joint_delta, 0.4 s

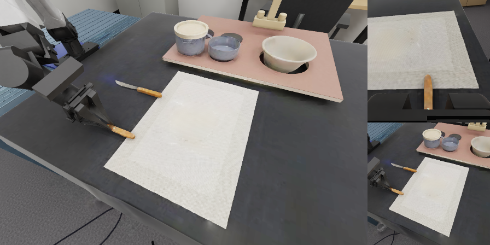R joints -43 117 66 8 -37 -24, 404 -258 25, 83 5 -55, 0 -100 -9, 12. Camera 702 -397 373, -25 54 -81, 91 41 -2

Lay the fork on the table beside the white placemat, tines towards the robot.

R490494463602492500488
